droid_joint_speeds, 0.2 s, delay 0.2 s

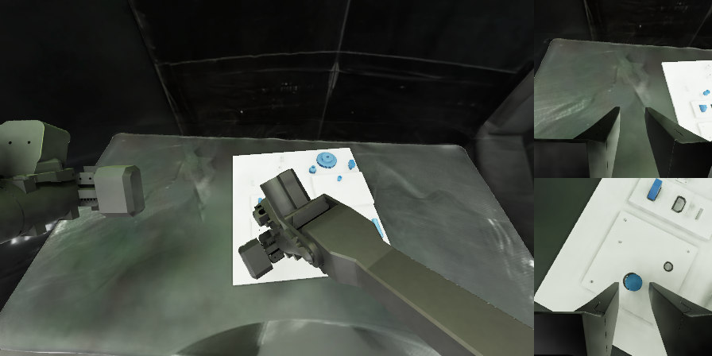R joints 34 101 70 -34 0 0, 340 -20 75, 35 24 -91, 56 -83 0, 25. L joints 1 70 73 -45 1 -1, 352 253 267, 75 0 -66, 2 -100 2, 21. Camera 153 -3 551, 59 2 -81, 2 -100 -1

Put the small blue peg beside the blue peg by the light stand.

[-0.09, 0.08, 0.10, -0.02, 0.01, 0.00, 0.70, 0.00, 0.00, 0.00, 0.00, 0.00, 0.00, 0.75]
